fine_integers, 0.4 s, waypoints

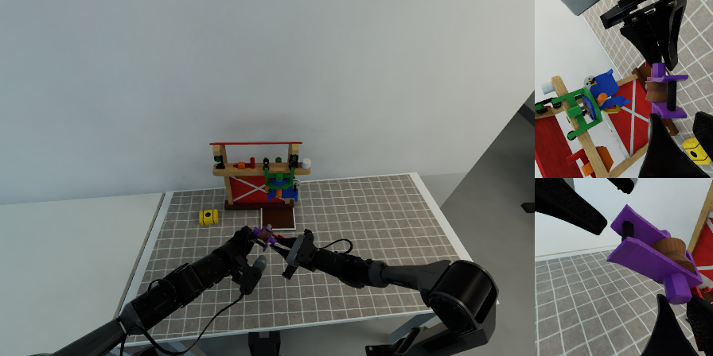R 278 -3 177, 57 79 -24, 82 -54 19, 16. L 251 69 244, 65 -49 -58, -37 47 -80, 32. Camera -101 43 889, 67 -4 -75, -6 -100 0
27793,-332,17733,-18297,-11687,-15829,1558,25109,6852,24360,-9157,22639,-10804,3166

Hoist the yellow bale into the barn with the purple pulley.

28890,110,17898,-19187,-8662,-15229,0,24809,6948,26239,-9104,22293,-11320,3104
